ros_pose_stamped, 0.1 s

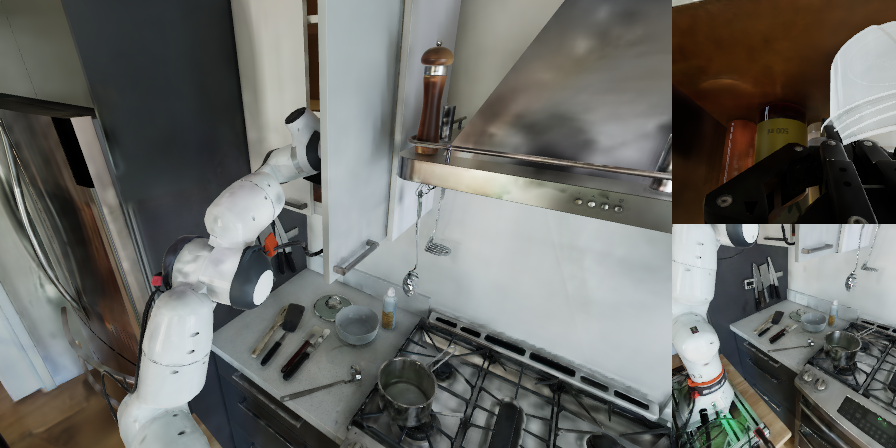R 776 160 618, 68 -10 -73, 14 99 -1, 7. Camera -64 -490 988, 67 60 -44, 66 -75 0
pose: {position: {x: 0.7757, y: 0.1600, z: 0.6184}, orientation: {x: 0.066, y: 0.927, z: -0.029, w: 0.368}}
gripper: {position: 0.0066}

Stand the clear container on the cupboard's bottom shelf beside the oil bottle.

pose: {position: {x: 0.7789, y: 0.1482, z: 0.6324}, orientation: {x: 0.090, y: 0.920, z: -0.039, w: 0.379}}
gripper: {position: 0.0000}
